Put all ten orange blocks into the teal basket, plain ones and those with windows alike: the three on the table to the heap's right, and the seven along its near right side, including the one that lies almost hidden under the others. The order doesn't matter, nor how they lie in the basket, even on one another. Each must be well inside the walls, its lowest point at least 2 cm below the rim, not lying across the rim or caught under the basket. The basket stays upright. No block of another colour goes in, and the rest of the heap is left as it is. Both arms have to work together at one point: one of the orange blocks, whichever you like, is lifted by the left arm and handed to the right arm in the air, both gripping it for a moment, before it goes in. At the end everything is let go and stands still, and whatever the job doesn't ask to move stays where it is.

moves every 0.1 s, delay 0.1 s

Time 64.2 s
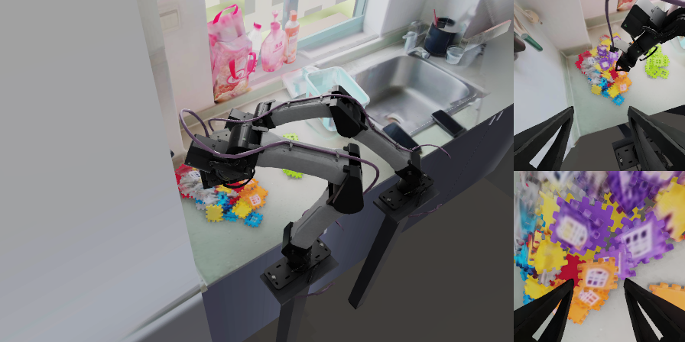C550 R492767473468594485517521596067 L484703419481579558595500530071

R504506497
R502503498
R502503499
R502503499
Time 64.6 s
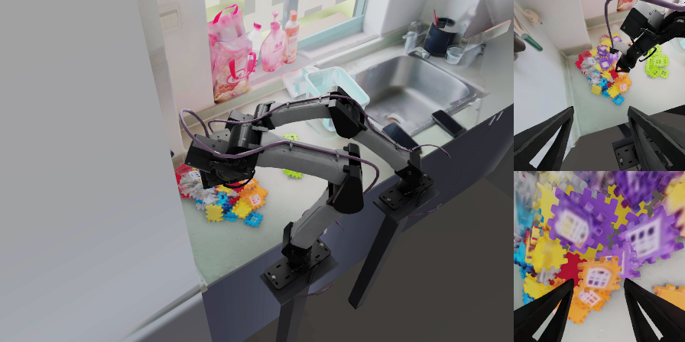C550 R492769472469594483516523596067 L484703419481579558595500530071

R502503500
hold
hold
hold
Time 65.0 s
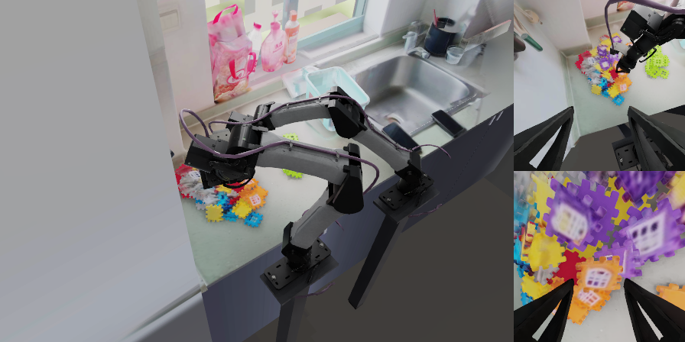C550 R493769472470594483516523596067 L484703419481579558595500530071

hold
hold
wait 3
R500499500500500500460
R500499500500500500460
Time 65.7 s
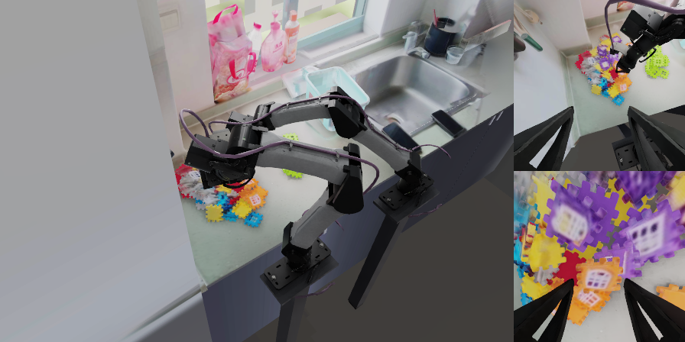C550 R493769472470594483516523596058 L484703419481579558595500530071

R500499500500500500460
R500499500500500500460
R500499500500500500460
R500499500500500500460
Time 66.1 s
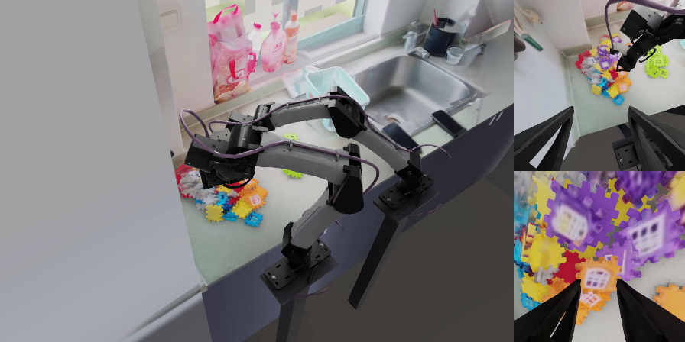C550 R493769472470594483516523596047 L484703419481579558595500530071

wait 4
R503477502
R505455504501501499490
R513437513502503500490
R518425522503505501490
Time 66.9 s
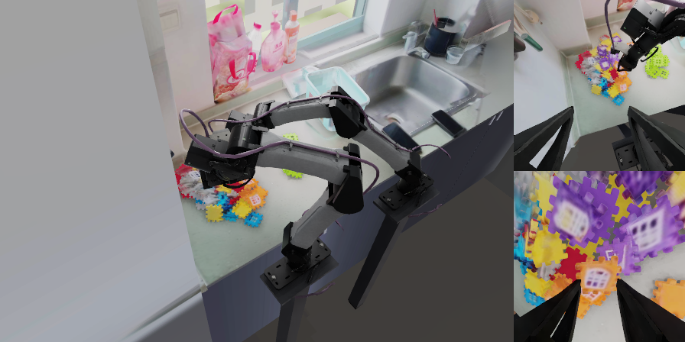C550 R494766472472594482516523596047 L484703419481579558595500530071

R529436529504507501490
R533449538504509500490
R535464541504510499490
R536477540504510498490
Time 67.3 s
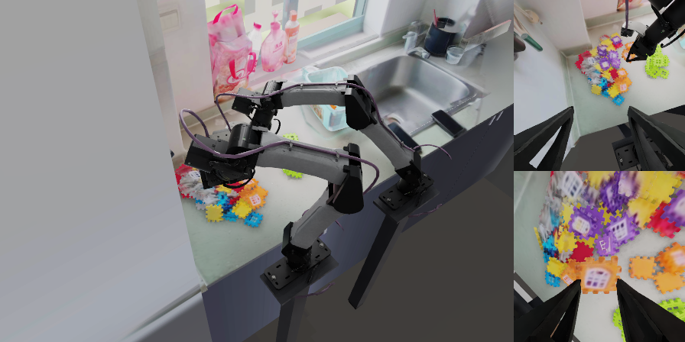C550 R500749478470594485521522595047 L484703419481579558595500530071

R536483538504510498490
R535483537504510499490
R532479539505510501490
R531477541506511502490
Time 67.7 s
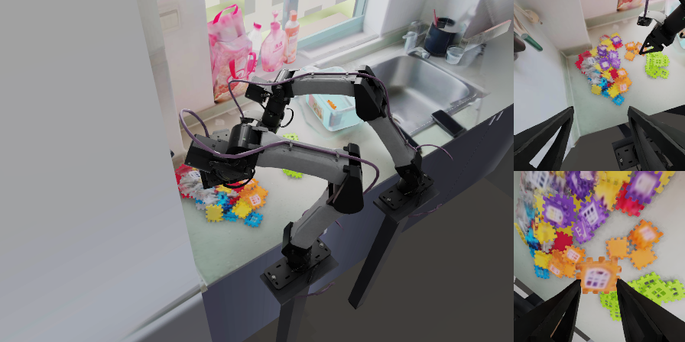C550 R511747488473596489532520593047 L484703419481579558595500530071

R531477541507511502490
R531478540507511502490
R531479540506511501490
R531480540506511501490
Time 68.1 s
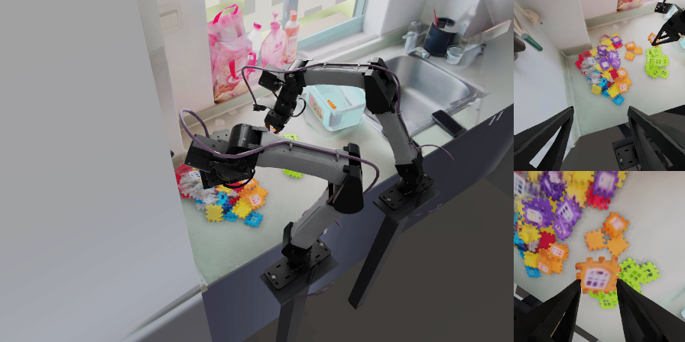C550 R521743499473596494542517589047 L484703419481579558595500530071

R533480540506511500490
R536481539506512499490
R536481538505512499490
R537481537505512499490
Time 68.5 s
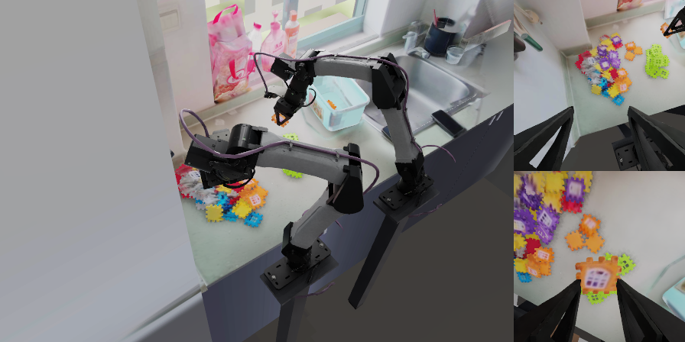C550 R529740511472596500552515584047 L484703419481579558595500530071

R538482536505512498490
R539482535505512497490
R539482534504512497490
R539481535504512497490
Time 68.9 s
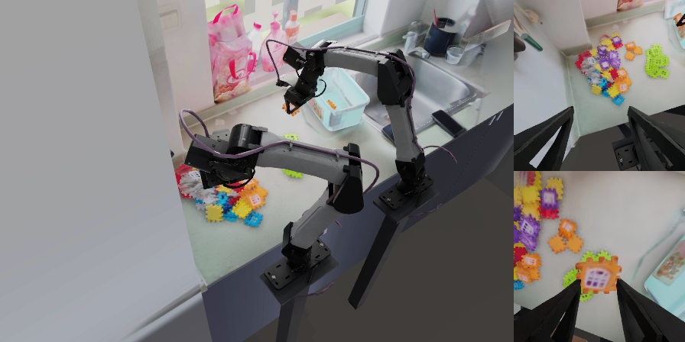C550 R539738522474597506562512577047 L484703419481579558595500530071

R538479536505512498490
R537476537506512498490
R536476537506512498490
R536476536506512498490
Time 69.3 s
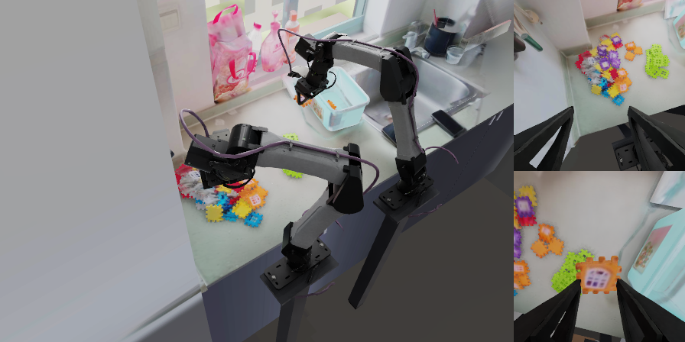C550 R549736532478597509572509569047 L484703419481579558595500530071

R537480536505512498490
R538484536504512497490
R539487536503512496490
R538492536502512496490
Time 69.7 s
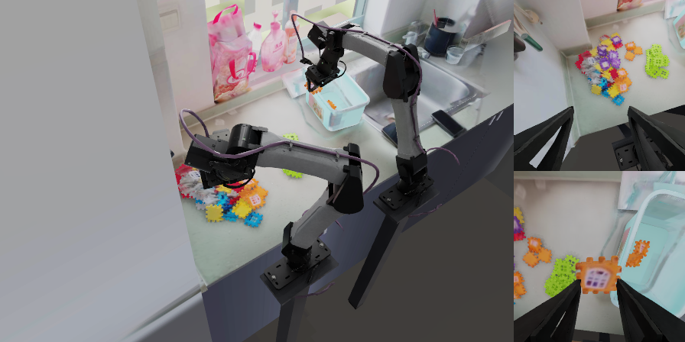C550 R559730543479597516580507560047 L484703419481579558595500530071

R539499535501511495490
R539502534500511495490
R538509533500511495490
R536515532501510495490
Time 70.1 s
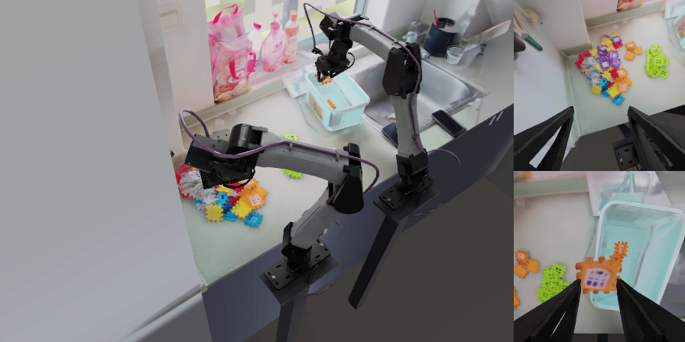C550 R569729555483597519586505550047 L484703419481579558595500530071

R534520529501510495490
R525529524501507496490
R518537519502505497490
R513545514502504497490
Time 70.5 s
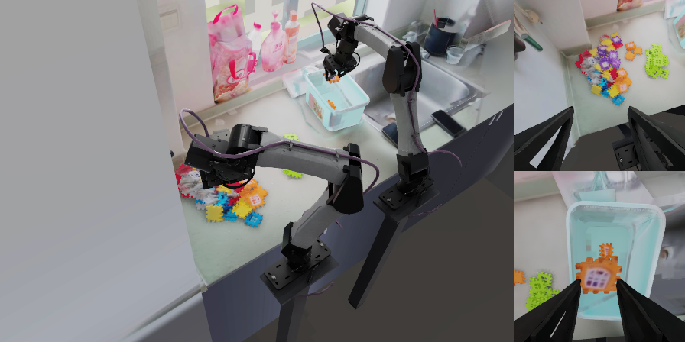C550 R577735562487597520590503543047 L484703419481579558595500530071

R509548512502503498490
R507546514504502499490
R506542515505502499490
R506531514505502499490
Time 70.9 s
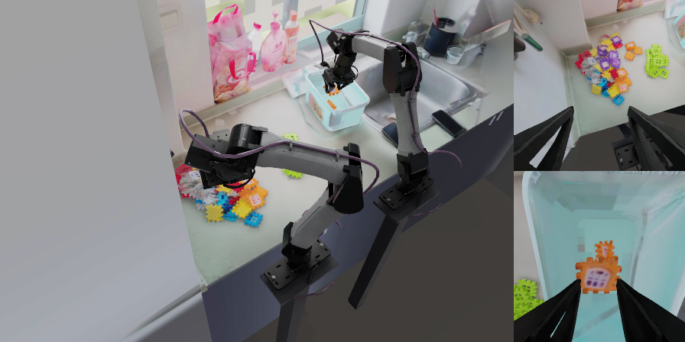C550 R579750561489598518591503542047 L484703419481579558595500530071

R505526514505502499490
R506522513505502499490
R507523510503502499490
R507523508502502498490
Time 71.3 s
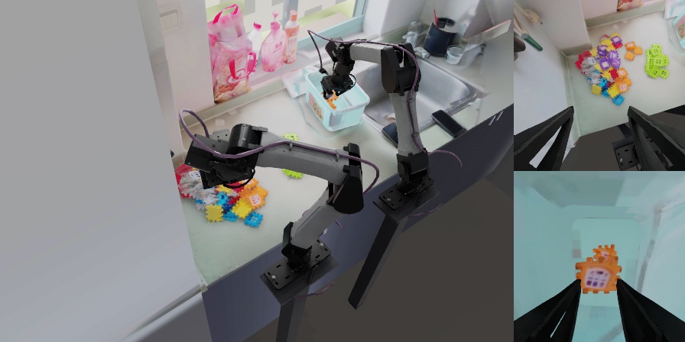C550 R578758563488597520591502542047 L484703419481579558595500530071

R508520507502502498490
R508517507502502498490
R508515506502502498490
R508514506501502498490
